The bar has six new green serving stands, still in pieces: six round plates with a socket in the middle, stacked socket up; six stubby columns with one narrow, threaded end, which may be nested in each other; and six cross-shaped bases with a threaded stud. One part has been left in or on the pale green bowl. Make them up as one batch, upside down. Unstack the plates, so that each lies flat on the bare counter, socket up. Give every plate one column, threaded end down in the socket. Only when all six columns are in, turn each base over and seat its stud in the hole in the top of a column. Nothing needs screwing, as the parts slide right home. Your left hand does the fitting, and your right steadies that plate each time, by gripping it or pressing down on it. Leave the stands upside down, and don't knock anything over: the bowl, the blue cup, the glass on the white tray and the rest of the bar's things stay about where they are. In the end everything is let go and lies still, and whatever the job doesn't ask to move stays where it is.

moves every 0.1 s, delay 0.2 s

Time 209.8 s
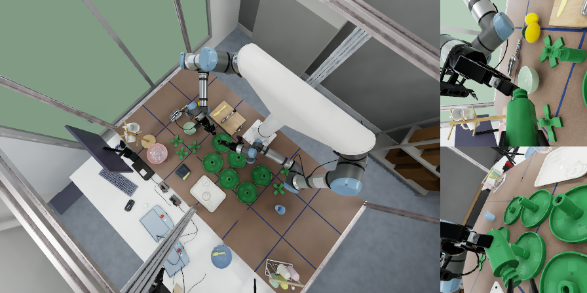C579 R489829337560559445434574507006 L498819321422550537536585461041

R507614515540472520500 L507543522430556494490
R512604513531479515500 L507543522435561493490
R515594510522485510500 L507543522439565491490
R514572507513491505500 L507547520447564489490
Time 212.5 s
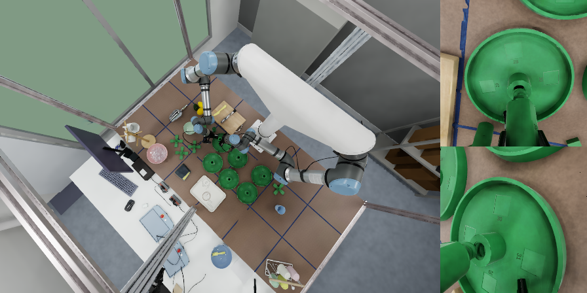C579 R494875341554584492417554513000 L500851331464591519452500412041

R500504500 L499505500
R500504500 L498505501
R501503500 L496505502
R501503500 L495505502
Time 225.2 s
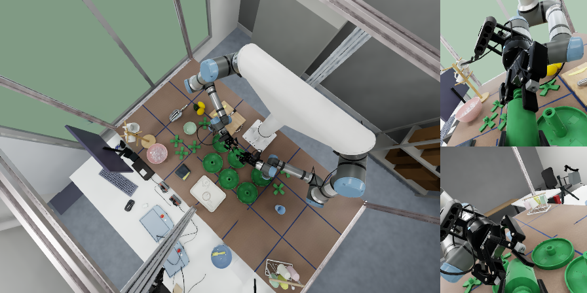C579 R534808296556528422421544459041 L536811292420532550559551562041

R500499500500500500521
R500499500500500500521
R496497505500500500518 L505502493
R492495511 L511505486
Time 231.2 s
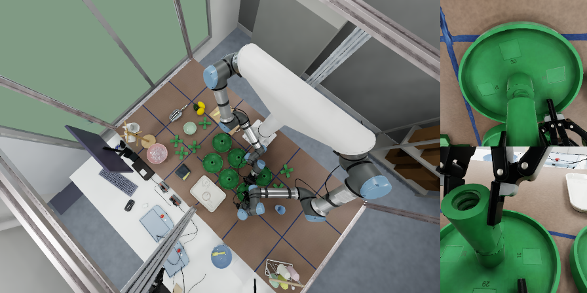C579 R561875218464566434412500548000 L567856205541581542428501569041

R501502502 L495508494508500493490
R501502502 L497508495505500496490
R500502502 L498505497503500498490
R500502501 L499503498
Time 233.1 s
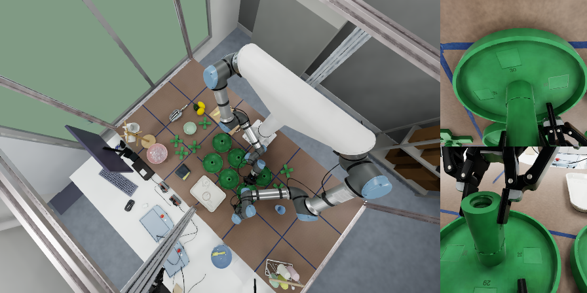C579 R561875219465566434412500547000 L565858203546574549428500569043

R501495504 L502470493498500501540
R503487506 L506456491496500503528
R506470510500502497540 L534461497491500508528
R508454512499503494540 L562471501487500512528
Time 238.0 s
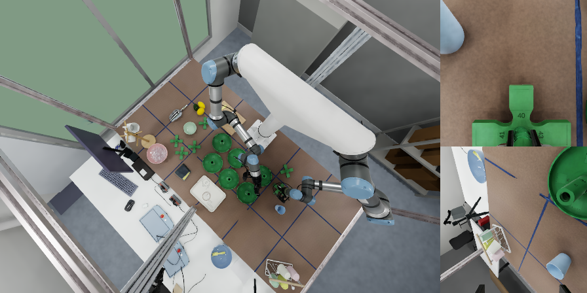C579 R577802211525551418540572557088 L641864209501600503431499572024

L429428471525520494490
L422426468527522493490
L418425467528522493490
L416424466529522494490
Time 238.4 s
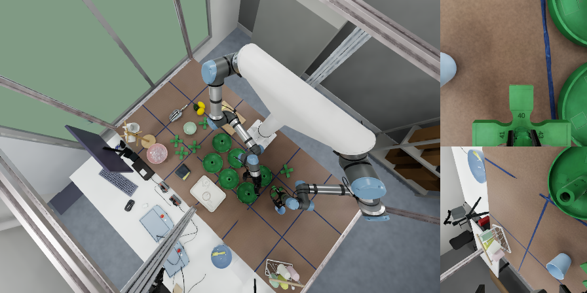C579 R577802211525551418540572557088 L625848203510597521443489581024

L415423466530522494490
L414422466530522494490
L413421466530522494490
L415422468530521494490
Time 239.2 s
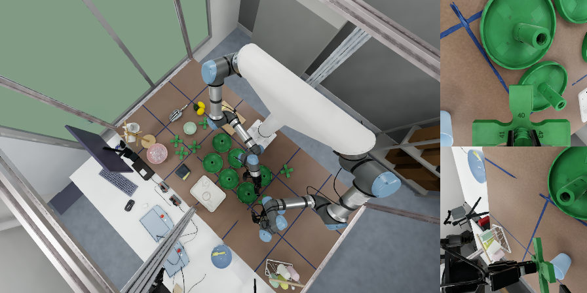C579 R577802211525551418540572557088 L589820187534579551469458585024

L485485503508505499490
L493492502505502499490
L497496501
L499497500
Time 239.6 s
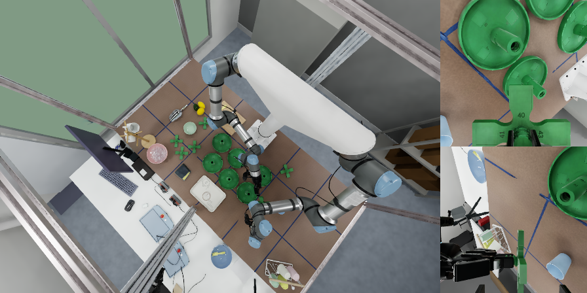C579 R577802211525551418540572557088 L582814188540572557474450582024

L499498500
hold
hold
hold
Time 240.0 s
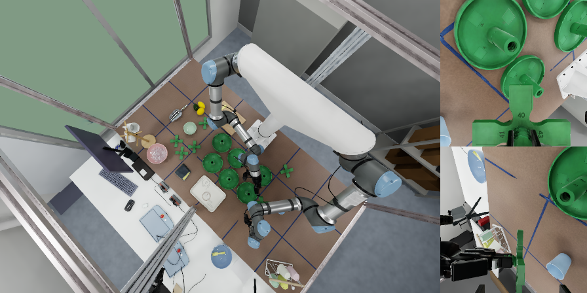C579 R577802211525551418540572557088 L582813188540571558474449582024

hold
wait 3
R503504493500500500460
R506508487500501499460
R510512477499501499460
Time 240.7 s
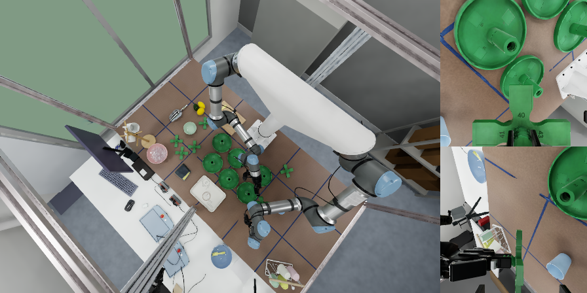C579 R577802211525551418540572557088 L582813188540571558474449582024

R512515470
R513517468499501499465
R513518468500500499481
R510515474500500499491
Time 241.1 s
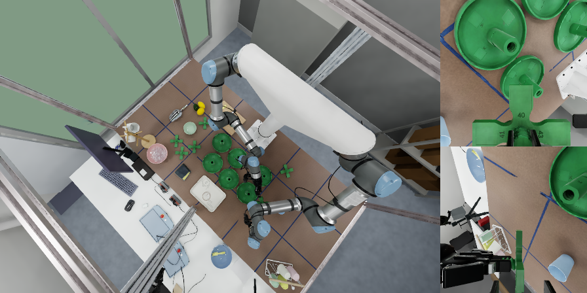C579 R580806204525551417541572556047 L582813188540571558474449582024

R507511480500500499490
R504506487
R502503492
R501501495500500500462
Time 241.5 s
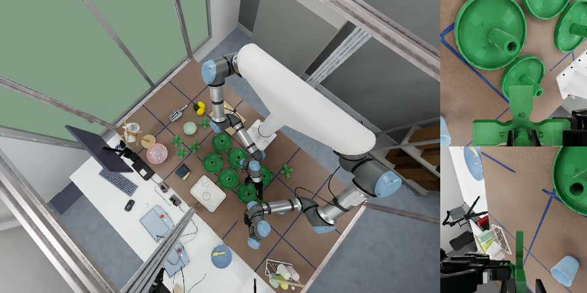C579 R581809199525551417541571556038 L582813188540571558474449582024

R501500497500500500462
R501499498500500500462
hold
R500499499500500500477
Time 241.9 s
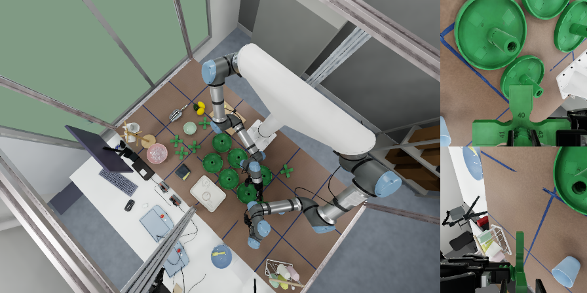C579 R582810198525551417541571556023 L582813188540571558474449582024

R500499500500500500488
R500499500500500500488
R500499500500500500488
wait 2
R503506505 L500500500500500500524
R507512511 L500500500500500500524
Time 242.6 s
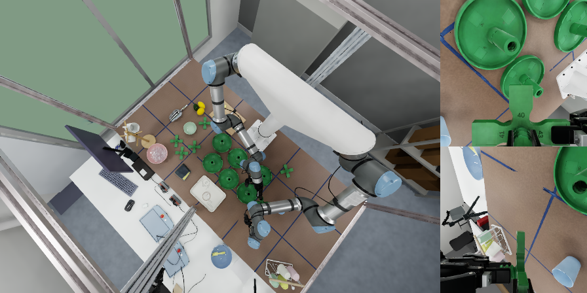C579 R582810198525551417541571556012 L582813188540571558474449582024

R497513519510500498490 L500500500500500500524
R487514528520501497490 L500500500499500500524
R467511537536501494490 L497494495499500500518
R447504542549502493490 L494489491
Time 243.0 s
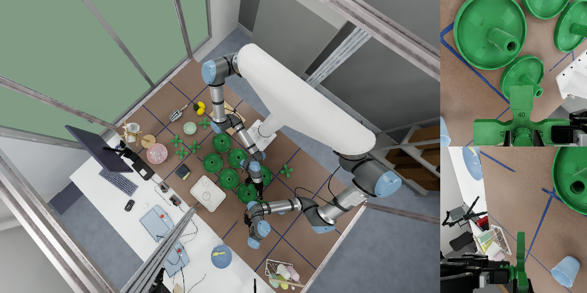C579 R582812202526556421542567561012 L582813188540571558474449582047

R433499548560503491490 L488478485497503503540
R425495553566504490490 L482468480495505506540
R422489556570504489490 L483474497486514516540
R422484557571505489490 L485483514477522526540
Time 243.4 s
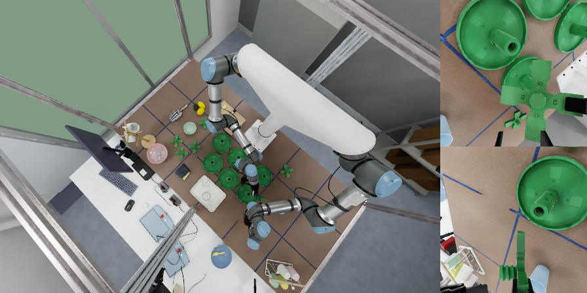C579 R567813212529584454546530583012 L580809185540573555476450583055

R426484554568505489490 L489492533469529535526
R430483551565505489490 L492500546464533541511
R451492541550505491490 L492502555462536545500
R469502533537504492490 L492501560461537547500
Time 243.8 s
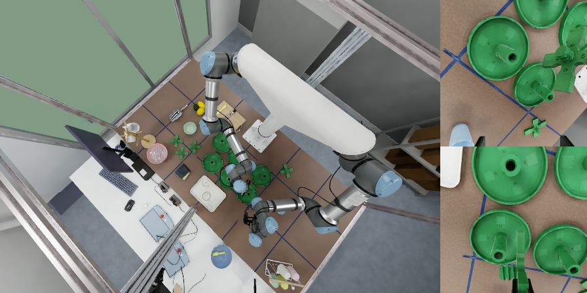C579 R548811225535593506549476584012 L577808190529592528507469595088

R485505522522503495490 L491500563461537549500
R493506514512502497490 L490498564461538549500
R497504507506501498490 L489497565461538550500
R499502504503501499490 L489495565461538550500
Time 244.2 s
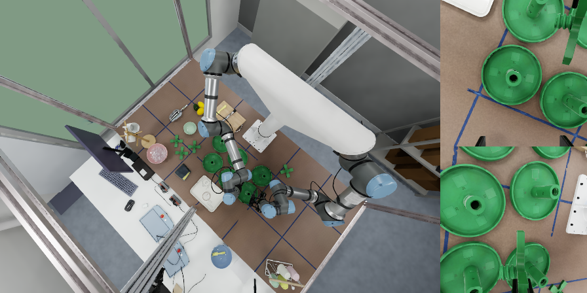C579 R543812231540588526549455575012 L576810202499600495540505592088

R499501502 L490493566462538550500
L491492566462537549500
L491493561464535546500
L491495556466533543500
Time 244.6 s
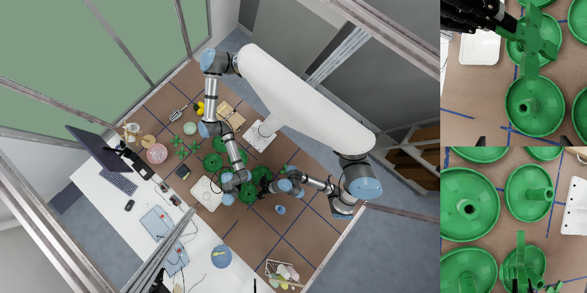C579 R543812232541587528549453573012 L573811217454584472556552565088

L487501539474524533500
L484508522482516523500
L488509510489509513500
L491507503494504507500
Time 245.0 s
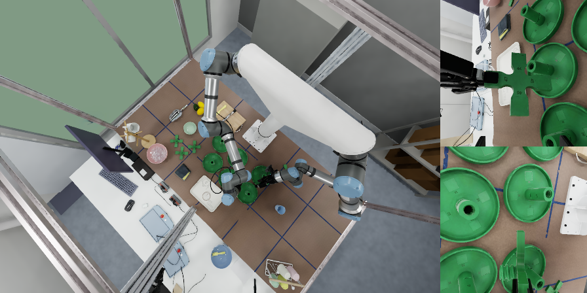C579 R543812232541587528550453573012 L570810230422555470546582534088

L494504501497502503500
L497502501
L498501500
hold
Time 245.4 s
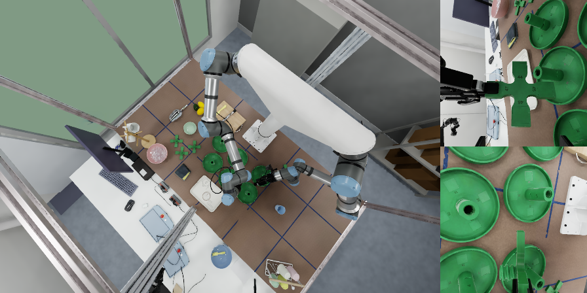C579 R543812232541587528550453573012 L568812231418549471542586528088

hold
hold
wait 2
L493504498500500500466
L486509496500500500466
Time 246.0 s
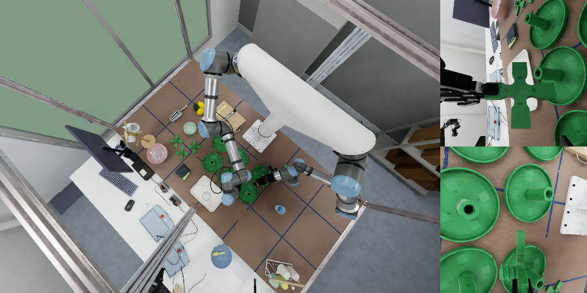C579 R543812232541587528550453573012 L567812231418549471542586528088

L477515493500501499466
L470519491
L468520490500501499481
L468519489500500500495
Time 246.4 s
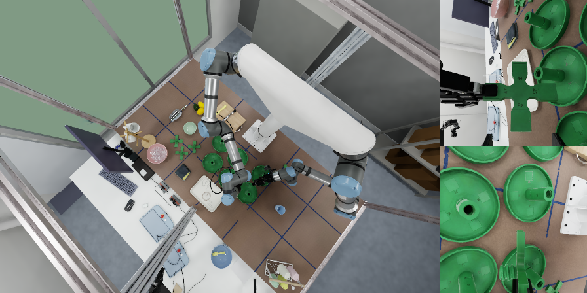C579 R543812232541587528550453573012 L563815230418549471542586528057

L474516491
L480512493
L487508495
L493504497
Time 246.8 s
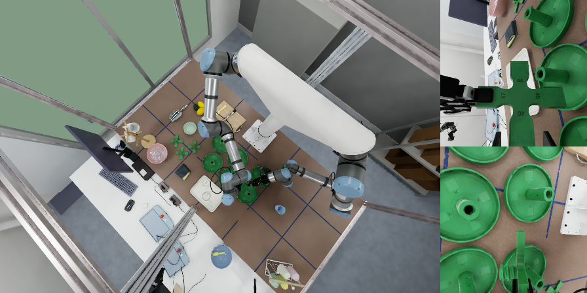C579 R543812232541587528550453573012 L556819228418549471542586528054

L496502498500500500460
L498501499500500500460
L499500500500500500460
hold
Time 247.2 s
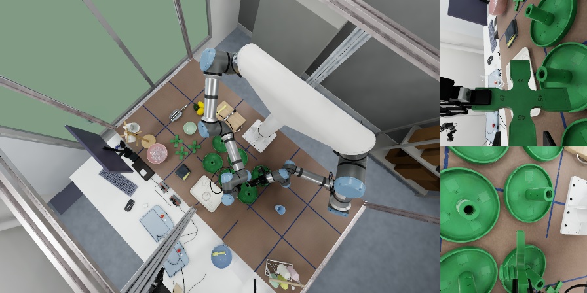C579 R543812232541587528550453573012 L555820227418549471542586528054

L500500500500500500460
L500500500500500500468
L500500500500500500468
L500500500500500500468
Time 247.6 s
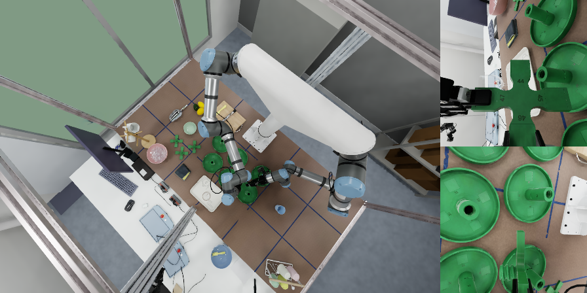C579 R543812232541587528550453573012 L555820227418549471542586528033

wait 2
R501500499500500500528 L504508503
R501500499500500500528 L508516505
R501500500500500500528 L514520494507498492490
R500500499500500500528 L520523483514496483490
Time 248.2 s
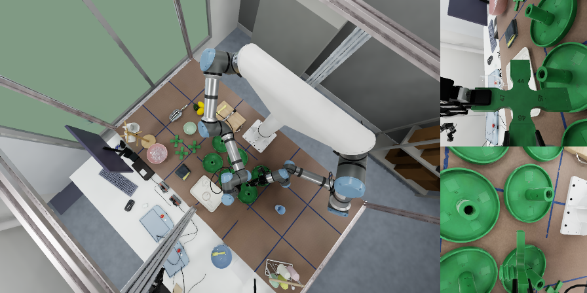C579 R543812232541587528550453573017 L555821227418549471542586528033

R497492497500500500519 L526520462525493471490
R494486495 L530515446534490461490
R491477490500502505500 L535512433541487453490
R490470486499504509500 L539509427545485449490
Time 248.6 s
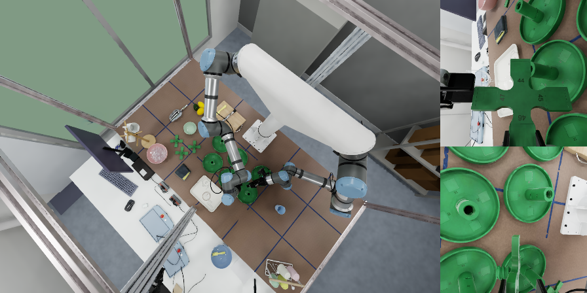C579 R542811232541587528550453573040 L559827220432570478557570543033

R505494486495512524460 L538510429546485450490
R521520486491521537460 L537513431545484451490
R537549487481532542460 L528519447536487463490
R548569487472541542490 L518524465525490475490
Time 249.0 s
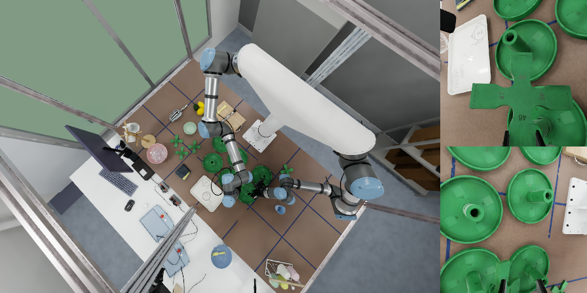C579 R541808229532592525559461570040 L567831205463593497571530563033

R551583488463550533474 L509521481515494487490
R553589488455554523490 L504519491508497493490
R553592489450557510500 L502514496504499497490
R552594491446558500500 L501508498
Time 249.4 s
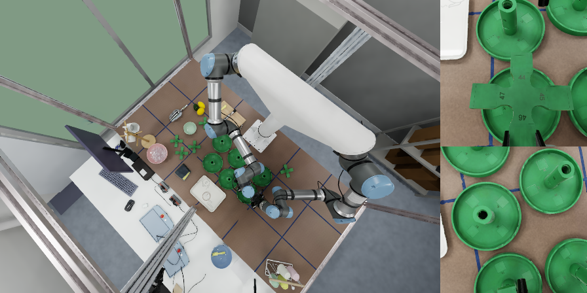C579 R552826226501600497587501549000 L571837196483597514569502572033

R548595491448555490500 L501504499
R543596492450552484500 L500502499
R530590490462538485500
R518584489474526488500
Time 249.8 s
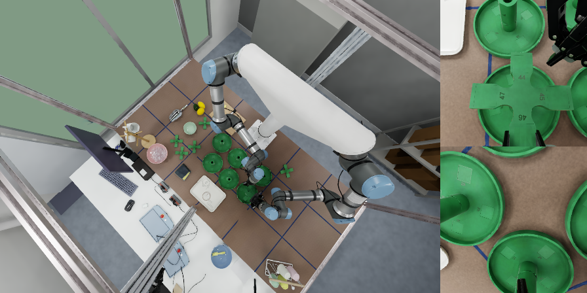C579 R565852222488587453599511495000 L571839196484597516569500572033

R509566492485515492500
R503550493492508496500
R502530495496504498500
R501517497
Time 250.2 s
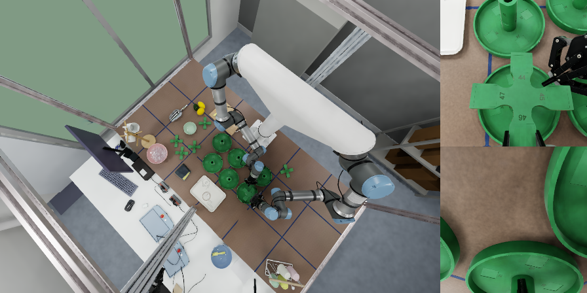C579 R568869219485580441597501477000 L571839196484597516569500572033

R501509499
R502504500
R502501500
hold
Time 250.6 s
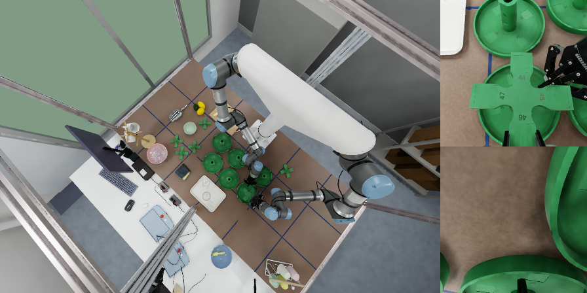C579 R568873219485579441597501476000 L571839196484597516569500572033

hold
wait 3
L501500501498499497490
L501500501496499493490
L502499501493499488490
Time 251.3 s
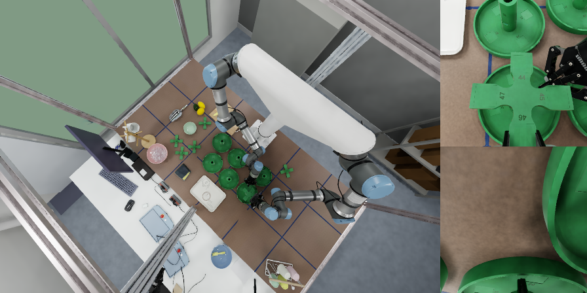C579 R569873219485579440597501476000 L571839195484598515569500573033

L503500503491499484490
L503502502492499486490
L503504502494499489490
L502503502497500493490
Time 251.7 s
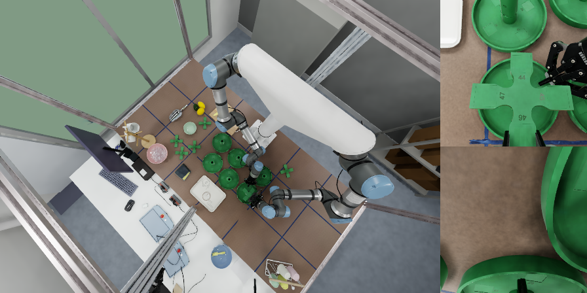C579 R569872219485579440597501476000 L572839195495599509568497574033

L501503502498500496490
L500502502
L500502502
hold
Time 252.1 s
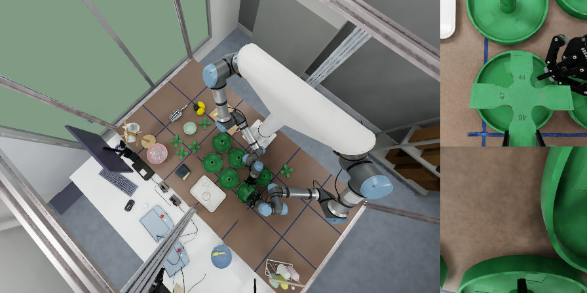C579 R569872219485579440597501476000 L572839196499600506567496574033

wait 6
R500503500
R500506500
R500507500 L500500499
R501506499 L501501499
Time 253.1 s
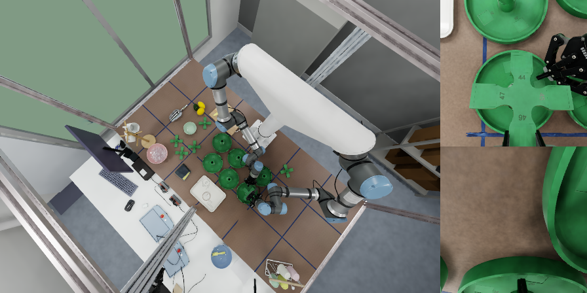C579 R568873219485579441597501476000 L572840196500600506567496574033

R502503498 L501502499
R503501498 L501503499
R502501499 L501505498
R502501500 L501506498
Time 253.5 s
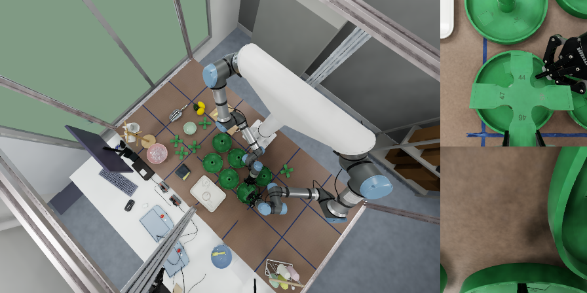C579 R568875219485579441597501476000 L572840196499600506568496574033

R501502500 L501507500
R501502500 L500507501
R501503500 L499506502
R501503501 L498505502
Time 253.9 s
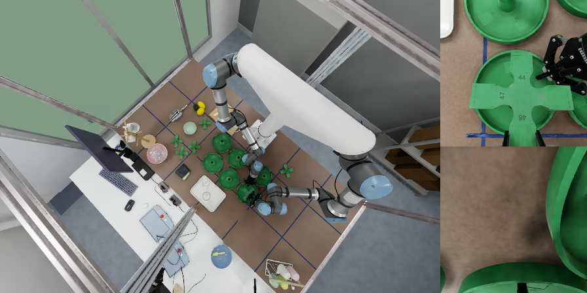C579 R568875219485579440597500476000 L572841196499600506568496574033

R501503501 L499506501502500501490
R501503502 L499507500503500503490
R500503502 L501509499506500506490
R500503502 L503512497508500508490
